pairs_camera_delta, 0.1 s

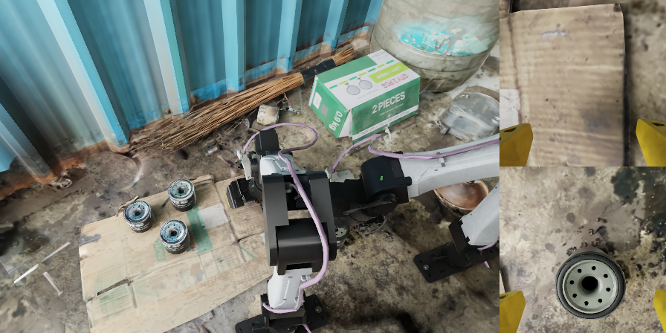R 205 121 822, -8 30 95, 97 -19 14, 94. L -2 82 943, -30 35 89, 91 -18 37, 74. Camera 842, 0 -59 -81

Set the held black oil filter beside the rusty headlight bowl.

R: position x=+3 y=-2 z=+1 rotation rx=+0.7 ry=+0.8 rz=-0.2 grip=+1 | L: position x=+0 y=+0 z=+0 rotation rx=+0.0 ry=-0.1 rz=+0.0 grip=-1
